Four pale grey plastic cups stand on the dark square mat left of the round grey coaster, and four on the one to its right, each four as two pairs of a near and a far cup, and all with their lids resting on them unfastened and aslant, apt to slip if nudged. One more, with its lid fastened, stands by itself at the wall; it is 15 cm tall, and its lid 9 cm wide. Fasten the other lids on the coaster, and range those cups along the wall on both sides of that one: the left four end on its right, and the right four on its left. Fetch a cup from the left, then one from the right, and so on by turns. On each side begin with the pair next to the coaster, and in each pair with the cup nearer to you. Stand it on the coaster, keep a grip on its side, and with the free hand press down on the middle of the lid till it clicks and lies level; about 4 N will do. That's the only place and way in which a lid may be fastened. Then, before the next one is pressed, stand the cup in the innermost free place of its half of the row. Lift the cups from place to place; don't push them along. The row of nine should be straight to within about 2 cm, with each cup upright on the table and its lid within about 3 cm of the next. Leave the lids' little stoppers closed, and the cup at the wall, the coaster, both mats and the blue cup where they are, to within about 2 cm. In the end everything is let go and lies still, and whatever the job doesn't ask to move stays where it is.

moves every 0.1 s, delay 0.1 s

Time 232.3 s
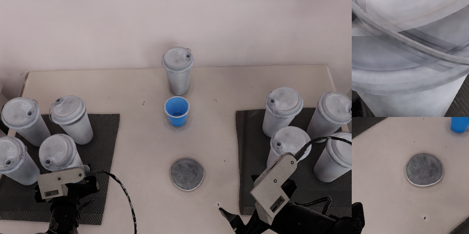C559 R522660302449564558573496568094 L423697332486543589599498517094

L492490510507496500500
L492490510507496500500
L493489508507496499500
L494487506506496499500
L494486503506496500500
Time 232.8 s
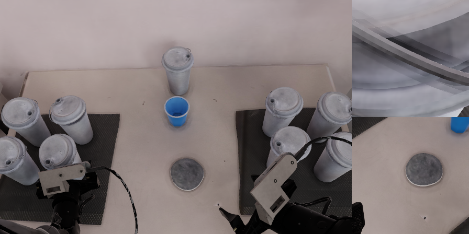C559 R522660302449564558573496568094 L422698335484542589598498518094

L493486502506497500500
L493487501505497500500
L493487501505497500500
L495489501505497500500
L495491500504498500500
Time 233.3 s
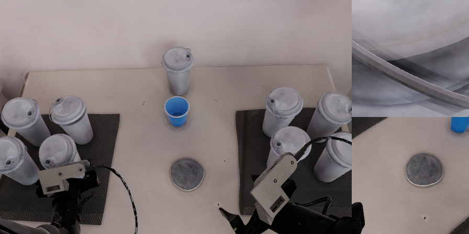C559 R522660302449564558573496568094 L422697335484540590598497519094

L497494500
L500497499
hold
hold
L500502499
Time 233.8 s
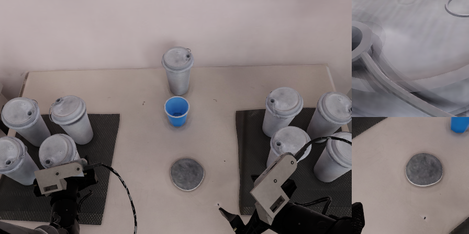C559 R522660302449564558573496568094 L421694336482537591598496521094

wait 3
R500500500500500501495 L500501500500500500495
R500500500500500501495 L500501500500500500495
R500500499500500500492 L500500500500500500492
R500500499500500500492 L500500500500500500492
R500501499500500500492 L500500500500500500492
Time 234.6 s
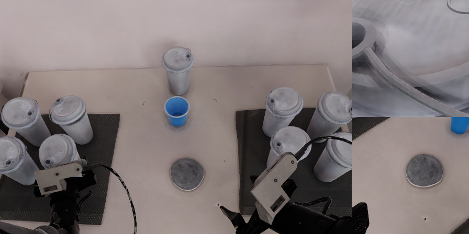C559 R522660302448563558573497568085 L421694336482537591598496521086

R501501499500500500492 L500500500500500500492
R500501499500500500492 L500500500500500500492
R500501499500500500492 L500500500500500500492
R500501500500500500492 L501494500500500500492
R500501500500500499492 L502488499500501500492
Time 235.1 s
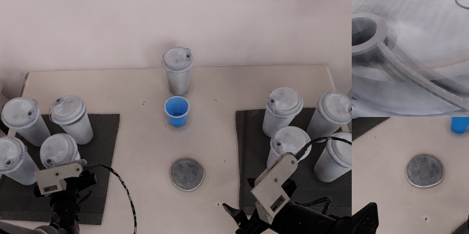C559 R522660302448563558573498568070 L421694336482537591598496521072

R500501500500500499492 L508486497499504500492
R500500500500500500492 L515486496499507501495
R501500500500500500492 L526488495499513501495
R501500500500500500492 L535490493499518501506
R500500499500500500492 L543493493499521501500
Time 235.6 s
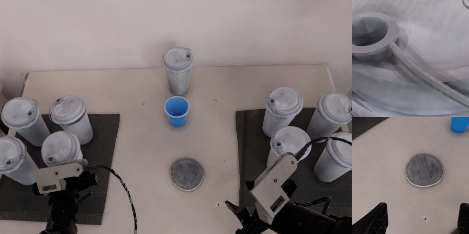C559 R522660302449563558573497568055 L425689334489537592599496514069

R500501500500500500492 L550494495499524501500
R500501500500500500492 L537496497499518501500
R500500500500500500492 L538496498499519501500
R500499500500500500492 L542495500500521500500
R500499500500500500492 L534495501500516500500
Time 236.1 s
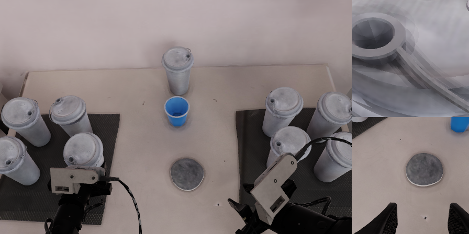C559 R522660302449564558573497568040 L439688332512538592599497488069

R500500500500500500492 L537493502501517499500
R500500500500500500492 L541492503501519499500
R500499500500500500492 L533492503501515499500
R500500500500500500492 L536493504501517500500
R500500500500500500492 L538495504500518500500
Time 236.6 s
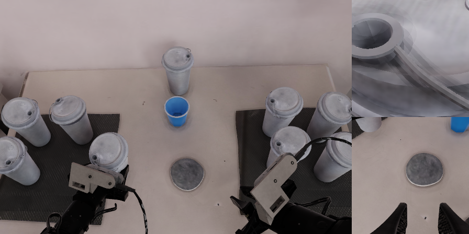C559 R522660302449564558573497568026 L454686332535538586593497464069

R500500500500500500492 L530497504500514500500
R500500500500500500492 L533496504500516500500
R500500500500500500492 L537496505500518500500
R500500500500500500493 L528496506500513500500
R500500500500500500495 L532496505500515500500
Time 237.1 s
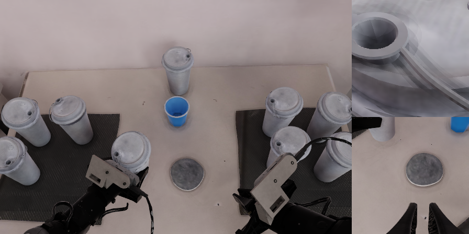C559 R522660302449564558573497568011 L468685332554538575582497442069

R500500500500500500495 L535496505500517500500
R500500500500500500495 L527495506500513499500
L529495505501514499500
L533494506501515499500
R495498505498501501500 L538493507502517498500
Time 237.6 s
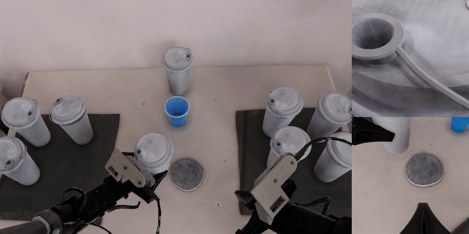C559 R522660302449564558573497568000 L480686332569540560567497425069

R489497510496501502500 L539493507502518498500
R480493520494501503500 L535494506502516498500
R474491527493501503500 L531495506502514498500
R478492523495500503500 L521494505501509498500
R477492523496500502500 L519496505501507498500
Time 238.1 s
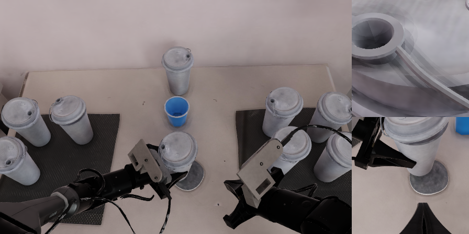C559 R516660308449567553574502568000 L494688333582539542547497412069

R475491525495500502500 L518498505501506498500
R472491528495500502500 L515501506502504498500
R473492527494500502500 L510503506502502498500
R476495524494500502500 L506501506502500498500
R478496522494499502500 L504499507503499498500
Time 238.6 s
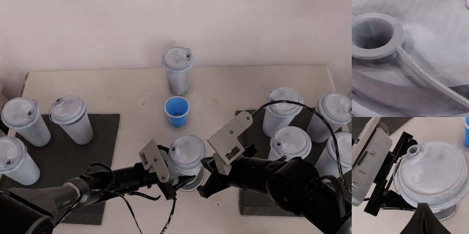C559 R505659320448570548574508567000 L499693332585540533538495408069

R481497518495499502500 L504493508503498497500
R483497515495499502500 L502493508503497498500
R490495508497500501500 L501493508502497499500
R492494506497500502500 L501493508502497499500
R494493505497500502500 L501493508502497499500
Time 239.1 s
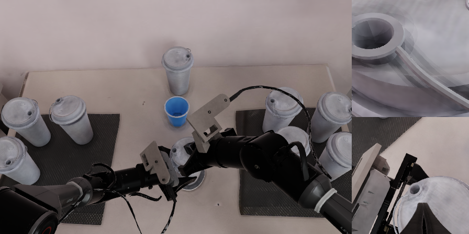C559 R497661328448573543573512567000 L500693332586538533537496407069

R494493504498500502500 L501493508502497499500
R495492503498501502500 L501493507502498499500
R496492501498501503500 L500494505
R496491501498501503500 L500495503
R498490499498501503500 L500497502
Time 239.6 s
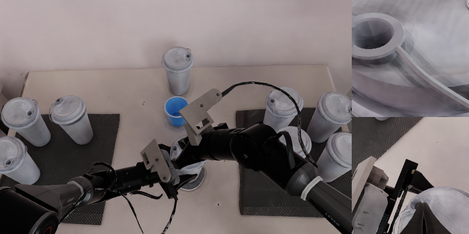C559 R494663332448575542574514566000 L500693333586537535539497408069

R498489499498501503500 L500497501
R498489499497502503500 L500497500
R499489498498502503500 L500498500
R501488496498501503500 L500498500
R502488495499501503500 L500498500
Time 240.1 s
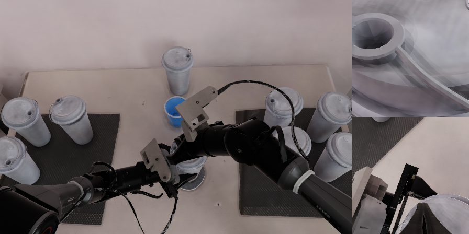C559 R492664334449576541574516565000 L500692334586537535539497408069

R503487495500501503500
R502487495500500503500
R503487495500501503500
R502488495
R502489496
R501493498
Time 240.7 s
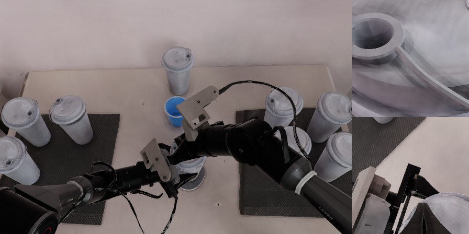C559 R492662333448575541574517564000 L500692334586537535539497408069

R501497499
hold
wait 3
R504505501 L500503500
R508511501500501500500 L500505500
R507516501 L500507500
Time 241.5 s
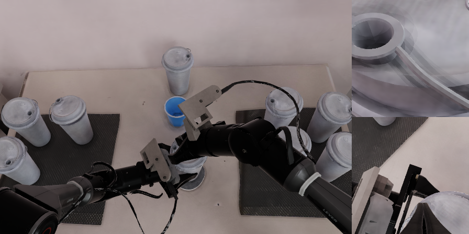C559 R493661333447574541575518564000 L500692334586537535539498408069

R504519501 L500509500
R502518501 L500509499
R501518501501500500500 L500509499
R500518501 L500507498
R500518502 L500506498
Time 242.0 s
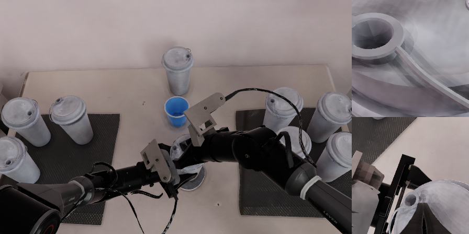C559 R495667333447574541575519563000 L500693334586537536539499408069

R500519501 L500506498
R501523499 L500506498
R502522498498499497500 L500506497
R502521497497499496500 L500505497
R503521496497499495500 L500505497
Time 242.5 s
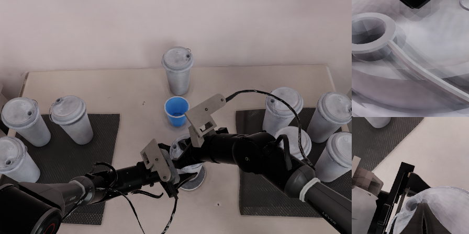C559 R494667334445571544575519563000 L500693335586536536540497408069

R503521496497499495500 L500505497
R503521496497499496500 L499504498
R503521496496499496500 L499504498
R503519495497499496500 L499504498
R502517496497498496500 L500504497
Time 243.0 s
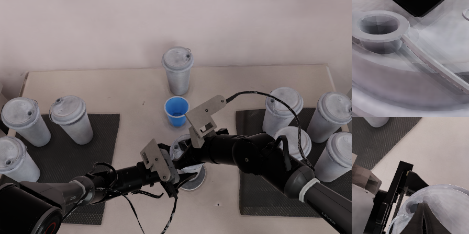C559 R494668334445571545576519562000 L500693335586535536540497408069

R502506496497498496500 L500504498
R502498496497498496500 L500503498
R502492496497499497500 L500503498
R501489497497499498500 L499503499
R501488498 L499503499
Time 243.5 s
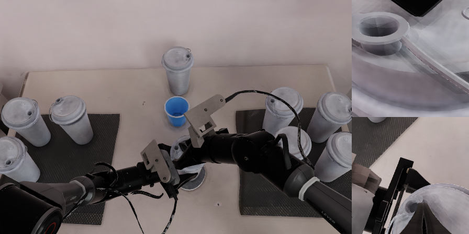C559 R495668333447573542576519563000 L500693334587535536539499408069

R500486499 L499503499
R499483501 L499503499
R498480503 L499503500
R498477504503501502500 L499503500
R498475504504501503500 L499503499
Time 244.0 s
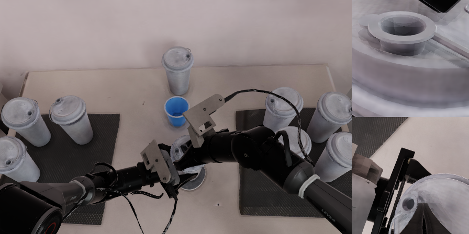C559 R495668332449577538575519563000 L500693334587535536539499408069

R497474505504501503500 L499503500
R497476505504501504500 L499502500
R497477505504501504500 L499502500
R497479505504501504500 L499502500
R496479505505501504500 L499502500
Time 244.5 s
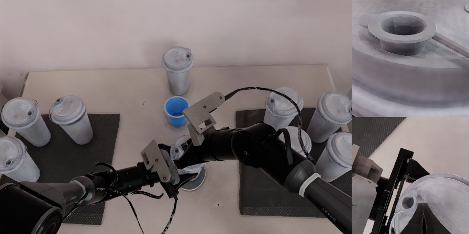C559 R496667332450578538576518563000 L500693334587535536539498408069

R496479505505501504500 L499502500
R496479505505501504500
R497482504504501504500
R498486502503500503500
R498490501502500502500
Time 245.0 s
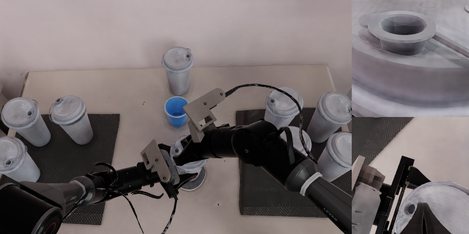C559 R495664333449576540576518563000 L500693334587535536539498408069

R498494501
R499497500
hold
hold
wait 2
R500501500500500500540 L500501500500499501524
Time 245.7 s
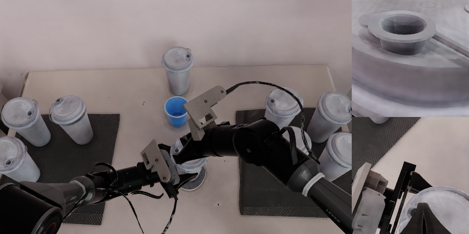C559 R495662333448575541576518563000 L500693334587535536539498408069

R500500500500500500540 L500501500500499501524
R500500500500500500540 L502494501501500498515
R500500500500500500540 L507480505504501493500
R500501500500500500540 L500475502504501493500
R500501500500500500532 L492476499504500494500
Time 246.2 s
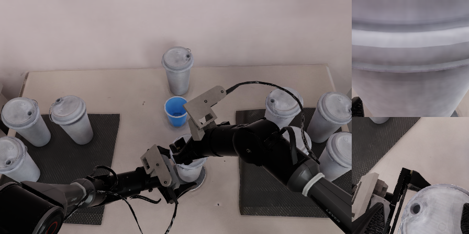C559 R495662333448575541576518563070 L499699332584542534539496408093

R500500500500500500515 L480475492502499497500
R500501500500500500505 L470475486
L471478486500498499500
R503501499502499500500 L476476481499495501500
R506501497504498500500 L479474476498492503500
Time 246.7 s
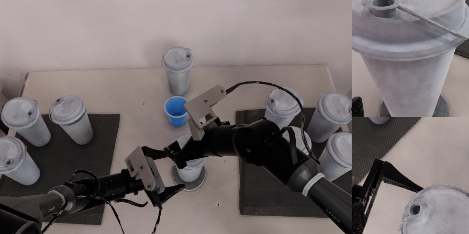C559 R495662333448575541576518563093 L491690328585540536540498408093

R507501497504498499500 L483479479497491503500
R513504493507499500500 L487482476495488504500
R519507489509500501500 L491483471494485505500
R517508491508500500500 L493488478495487504500
R515511490509501500500 L493489480494484503500
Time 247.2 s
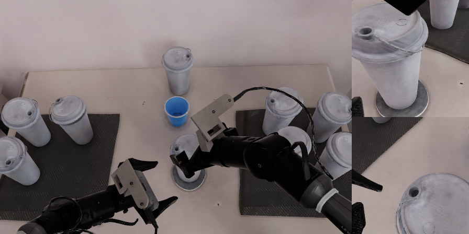C559 R499662329446570546574513566093 L486679316578545545549501413093

R513515488510501501500 L493489477494482503500
R513519487510502501500 L488486478492482504500
R510520487510501500500 L481487482492484507500
R507519490509501500500 L477488490490487507500
R506517493508501500500 L480485495492491507500
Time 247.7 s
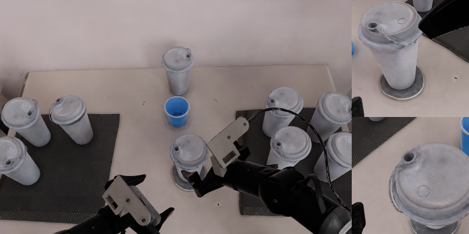C559 R504668323445563555575507566093 L481672307565551557566500425093

R504512497506501499500 L486490499494495506500
R504510498505500499500 L490493499495498506500
R503510498505500498500 L491494500496499506500
R503510498505499498500 L491493502496498505500
R502509499504499498500 L492493503497498505500
